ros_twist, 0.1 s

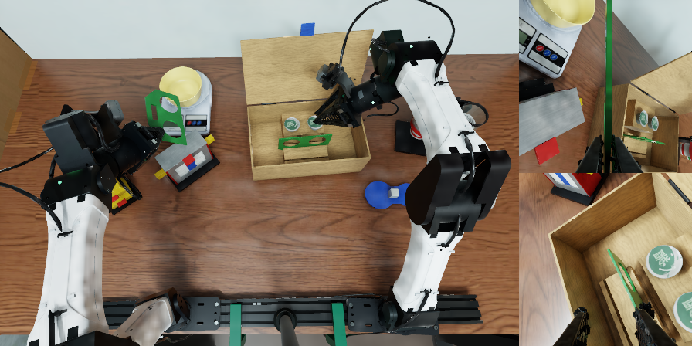R 430 -86 185, -4 76 -65, 90 -26 -35, 24. L 366 265 232, 73 -37 -57, 22 -67 71, 3. Camera 64 34 799, 35 3 -94, 1 -100 -3

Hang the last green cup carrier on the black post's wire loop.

right_twist: {linear: {x: 0.018, y: 0.020, z: -0.095}, angular: {x: -0.39, y: -1.06, z: 0.78}}
right_gripper: {position: 0.025}
left_twist: {linear: {x: 0.053, y: 0.249, z: -0.084}, angular: {x: 1.14, y: 0.07, z: -0.36}}
left_gripper: {position: 0.000}
